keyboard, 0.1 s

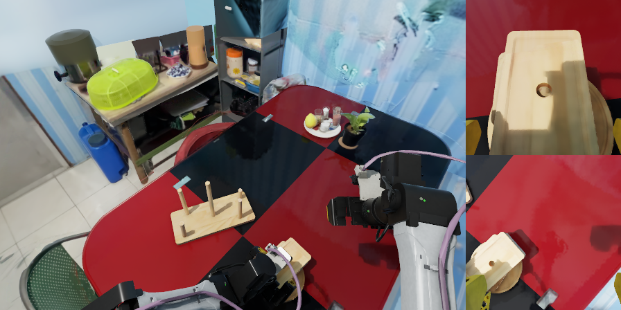R 287 552 315, -1 89 46, 100 2 -3, 94. L 104 759 259, 61 62 49, 63 -1 -77, 94. Camera 852, -2 72 69, 100 3 0

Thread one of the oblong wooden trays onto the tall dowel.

L> a1 f2
